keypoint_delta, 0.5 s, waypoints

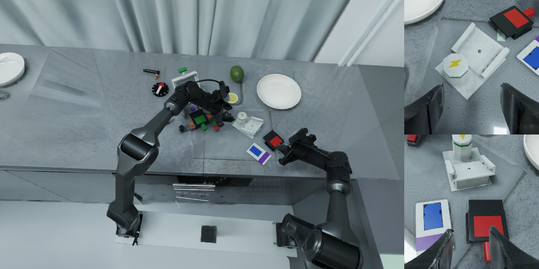R 303 777 372, -40 68 61, 79 -8 61, 31. L 116 769 499, 73 68 4, 10 -5 -99, 48. Camera 873, 1 88 47, 100 -1 0

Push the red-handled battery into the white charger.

R544538500484494490491501497 L528526522507497505505491514
